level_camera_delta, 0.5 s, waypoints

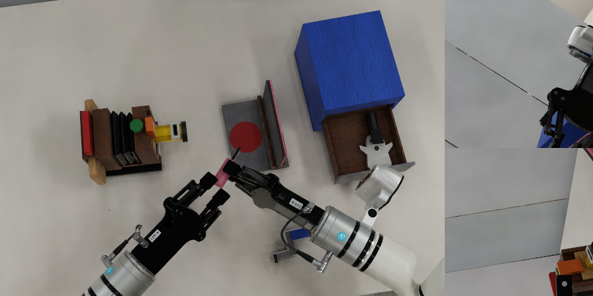R 15 758 167, -86 0 51, -6 99 -10, 16. L -14 754 138, 69 0 73, 37 86 -36, 39. Camera 921, 0 97 26, 100 0 0

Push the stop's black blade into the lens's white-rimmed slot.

R500500500500500500484 L505500508499500499462
